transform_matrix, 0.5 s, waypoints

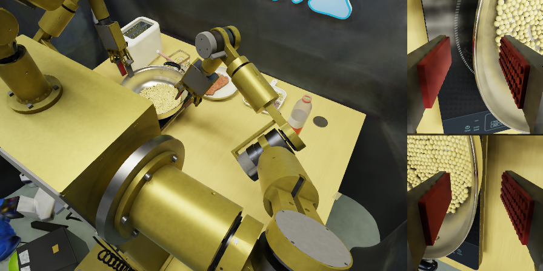R 433 93 145, -6 46 -89, 1 -89 -46, 38. L 435 375 143, -7 -28 -96, 0 -96 28, 38. Camera -91 -343 863, 49 32 -81, 55 -84 0
right matrix: 0.998 0.014 -0.063 0.433 0.041 -0.887 0.459 0.093 -0.049 -0.461 -0.886 0.145; gripper: 0.038
left matrix: 0.997 -0.004 -0.071 0.435 -0.023 -0.960 -0.278 0.375 -0.067 0.279 -0.958 0.143; gripper: 0.038

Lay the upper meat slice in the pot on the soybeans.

right matrix: 0.998 0.014 -0.063 0.434 0.042 -0.888 0.459 0.079 -0.050 -0.461 -0.886 0.181; gripper: 0.078
left matrix: 0.998 -0.004 -0.069 0.436 -0.023 -0.961 -0.277 0.384 -0.065 0.278 -0.958 0.178; gripper: 0.079
